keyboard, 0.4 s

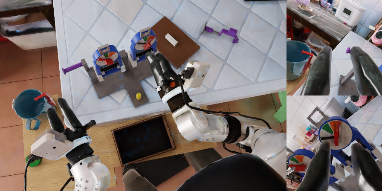R 26 471 209, -43 4 90, 66 70 28, 24. L -187 470 94, -51 6 86, 77 -41 49, 23. Camera 680, 0 97 25, 100 0 0

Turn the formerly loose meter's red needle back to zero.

R> x1
